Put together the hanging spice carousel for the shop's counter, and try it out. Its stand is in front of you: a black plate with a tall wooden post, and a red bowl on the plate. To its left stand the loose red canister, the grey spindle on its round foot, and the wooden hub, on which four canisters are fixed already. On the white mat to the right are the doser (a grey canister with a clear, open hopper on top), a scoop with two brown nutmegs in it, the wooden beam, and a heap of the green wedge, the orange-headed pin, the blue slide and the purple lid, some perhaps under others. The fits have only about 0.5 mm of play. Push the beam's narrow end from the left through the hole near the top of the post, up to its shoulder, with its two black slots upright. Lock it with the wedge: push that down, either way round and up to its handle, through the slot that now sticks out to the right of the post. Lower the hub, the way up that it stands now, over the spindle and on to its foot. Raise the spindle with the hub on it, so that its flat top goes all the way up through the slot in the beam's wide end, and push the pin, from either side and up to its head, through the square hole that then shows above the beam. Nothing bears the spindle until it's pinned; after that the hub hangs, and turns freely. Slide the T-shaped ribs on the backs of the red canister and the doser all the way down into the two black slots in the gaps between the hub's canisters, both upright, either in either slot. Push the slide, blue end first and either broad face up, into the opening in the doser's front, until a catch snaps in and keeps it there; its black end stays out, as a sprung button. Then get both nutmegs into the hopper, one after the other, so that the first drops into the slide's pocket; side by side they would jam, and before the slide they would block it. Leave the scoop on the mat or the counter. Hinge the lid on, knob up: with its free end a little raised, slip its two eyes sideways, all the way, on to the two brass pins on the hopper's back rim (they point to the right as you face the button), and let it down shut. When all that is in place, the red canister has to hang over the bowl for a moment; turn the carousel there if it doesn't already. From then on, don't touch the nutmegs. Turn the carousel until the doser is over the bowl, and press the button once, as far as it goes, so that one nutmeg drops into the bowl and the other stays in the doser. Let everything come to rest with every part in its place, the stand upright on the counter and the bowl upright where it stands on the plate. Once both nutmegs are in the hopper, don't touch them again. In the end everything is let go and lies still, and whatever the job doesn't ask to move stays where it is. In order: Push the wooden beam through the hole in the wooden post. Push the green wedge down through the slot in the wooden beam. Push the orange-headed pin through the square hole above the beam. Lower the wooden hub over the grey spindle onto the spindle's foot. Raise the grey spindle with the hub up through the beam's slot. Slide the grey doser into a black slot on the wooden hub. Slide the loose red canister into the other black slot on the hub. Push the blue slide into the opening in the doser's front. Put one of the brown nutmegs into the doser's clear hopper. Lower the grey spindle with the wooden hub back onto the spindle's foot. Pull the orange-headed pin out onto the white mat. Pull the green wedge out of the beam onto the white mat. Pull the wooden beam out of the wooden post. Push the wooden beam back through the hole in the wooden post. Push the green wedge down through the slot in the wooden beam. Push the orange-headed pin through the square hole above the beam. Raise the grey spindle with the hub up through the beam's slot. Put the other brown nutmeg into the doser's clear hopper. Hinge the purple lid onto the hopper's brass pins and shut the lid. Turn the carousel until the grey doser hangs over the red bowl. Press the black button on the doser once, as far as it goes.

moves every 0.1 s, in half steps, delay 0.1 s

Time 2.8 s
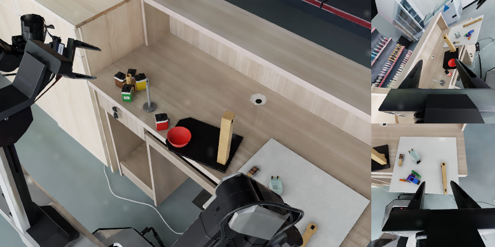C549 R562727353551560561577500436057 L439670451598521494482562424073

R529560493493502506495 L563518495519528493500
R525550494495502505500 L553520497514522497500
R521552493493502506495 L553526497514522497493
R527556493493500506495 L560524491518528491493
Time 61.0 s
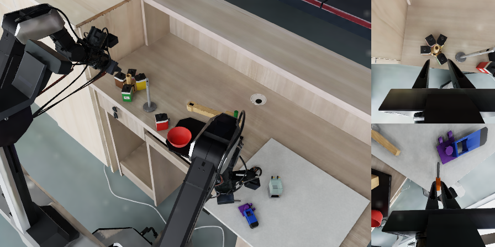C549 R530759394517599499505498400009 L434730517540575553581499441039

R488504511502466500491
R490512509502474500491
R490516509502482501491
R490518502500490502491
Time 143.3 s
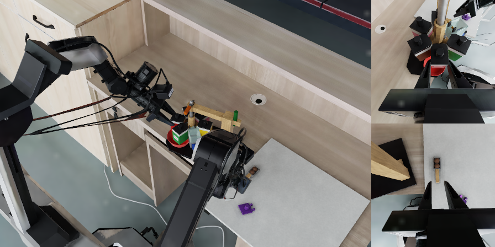C549 R545754413549571551572499431027 L490736456577557473469497405034

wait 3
R508516508
R516528515
R516536515
R513534509
R508528508
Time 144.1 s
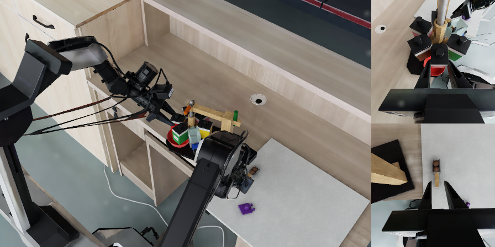C549 R548758416550570550571499430027 L490736456577557473469497405034

R506520507
R503516505
R504516507
R504516507
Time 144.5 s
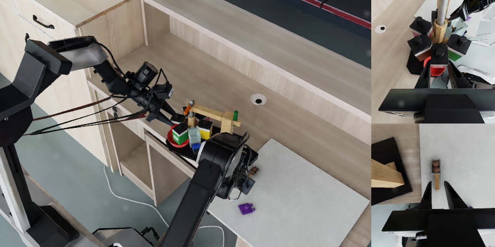C549 R549761417550570550571499430027 L490736456577557473469497405034

R503514505
R501512504
R501512506
R501508504500496500472
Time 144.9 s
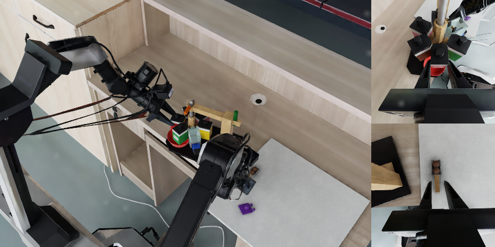C549 R550762418550570550571499430027 L490736456577557473469497405034

R499506502500496500472
R500504500500498500486
R498504500500500502490
R498504500500500502490
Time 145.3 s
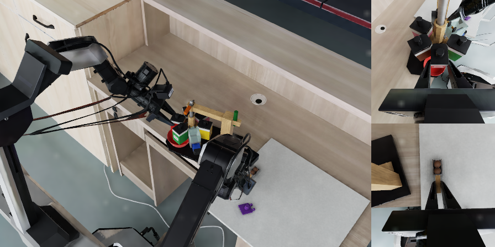C549 R550763418550570551572499431010 L490736456577557473469497405034

R498502500500498500490
hold
hold
hold
hold
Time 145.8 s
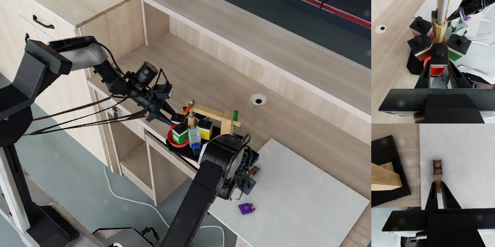C549 R550763418550570551572499431010 L490736456577557473469497405034

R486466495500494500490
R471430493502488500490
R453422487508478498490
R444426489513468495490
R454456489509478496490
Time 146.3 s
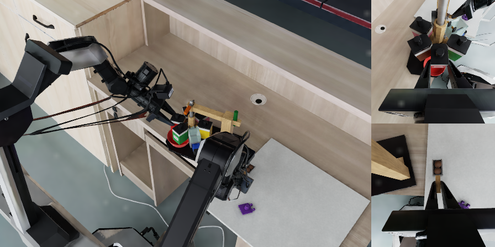C549 R544755415543569558580500440005 L490736456577557473469497405034

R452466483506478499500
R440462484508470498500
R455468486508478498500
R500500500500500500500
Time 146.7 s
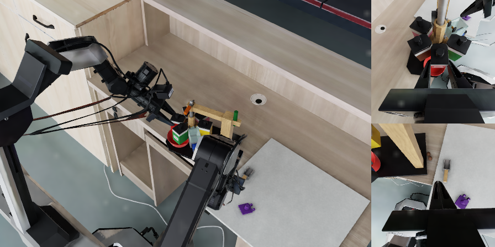C549 R533749412532566568590502456000 L490736456577557473469497405034

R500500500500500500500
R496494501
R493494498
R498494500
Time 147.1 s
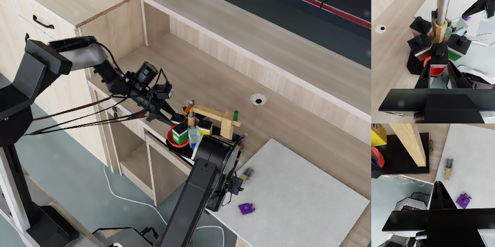C549 R533750412531567568590502456000 L490736456577557473469497405034

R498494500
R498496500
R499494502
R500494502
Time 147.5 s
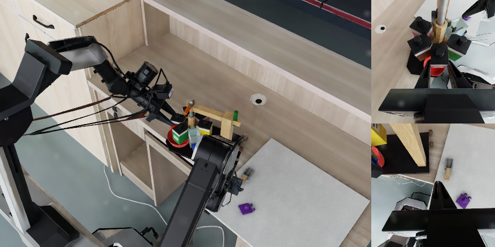C549 R533749412531566568590502456000 L490736456577557473469497405034

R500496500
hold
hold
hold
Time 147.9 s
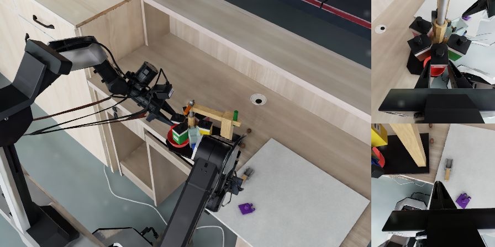C549 R533749411532566568590502456000 L490736456577557473469497405034

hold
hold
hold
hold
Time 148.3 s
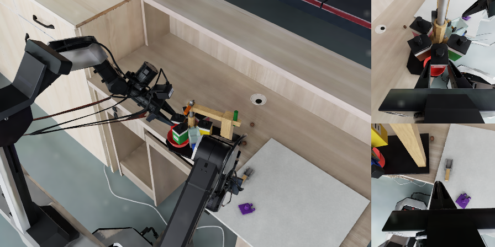C549 R533749412532566568590502456000 L490736456577557473469497405034

hold
hold
hold
hold
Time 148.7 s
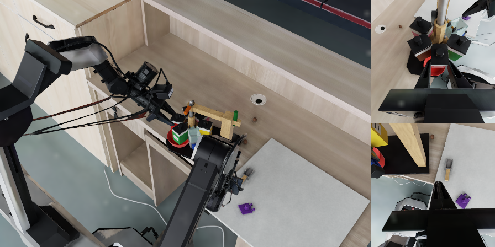C549 R533749412532566568590502456000 L490736456577557473469497405034

hold
hold
hold
hold
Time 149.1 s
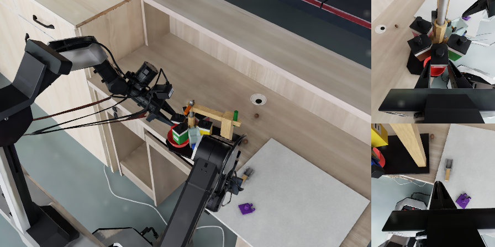C549 R533749412532566568590502456000 L490736456577557473469497405034

hold
hold
hold
hold
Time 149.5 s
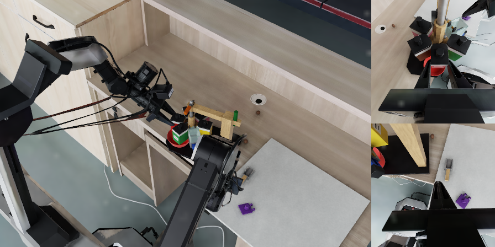C549 R533749412532566568590502456000 L490736456577557473469497405034

hold
hold
hold
hold
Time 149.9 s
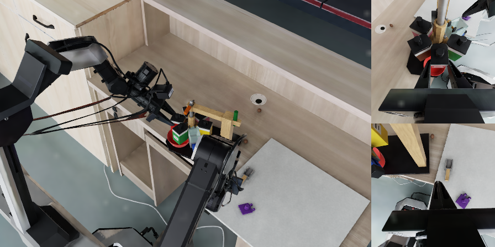C549 R533749412532566568590502456000 L490736456577557473469497405034

hold
hold
hold
hold
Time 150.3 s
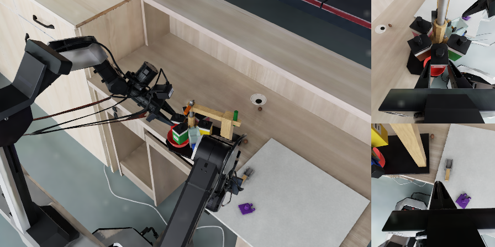C549 R533749412532566568590502456000 L490736456577557473469497405034

hold
hold
hold
hold
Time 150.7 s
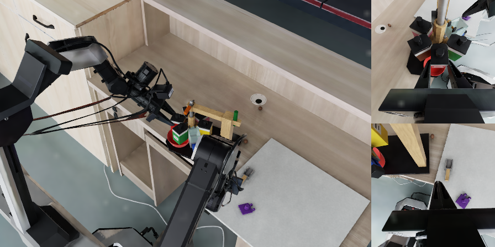C549 R533749412532566568590502456000 L490736456577557473469497405034

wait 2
R525508516506492499500
R548516533511484495500
R573526537515486494500
R552524518508496498500
R547526521505494497500
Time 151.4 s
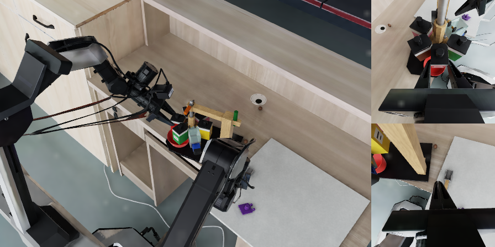C549 R541751418526559576594502466000 L490736456577557473469497405034

R547524538509486496500
R561526547513486495500
R558532549510490498500
R547532556508490498500
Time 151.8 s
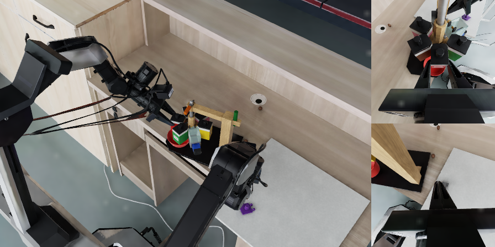C549 R549753428519552583597501476000 L490736456577557473469497405034

R540526562507488496500
R529524565507490496514
R520522565506492499507
R509520562504492499500
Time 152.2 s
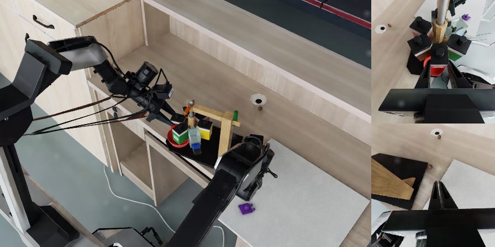C549 R556755440515547587599500483008 L490736456577557473469497405034

R501516547502494500500
R498514540502496500521
R500514533502496501521
R500512531502498501512
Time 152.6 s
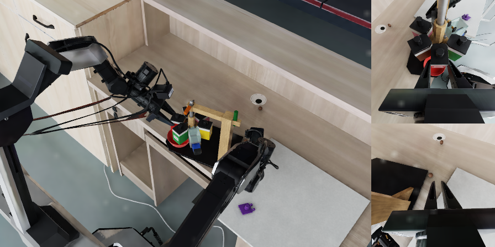C549 R556756449512545589599499487023 L490736456577557473469497405034

R500512525
R499512519500498500500
R500510516
R501510514
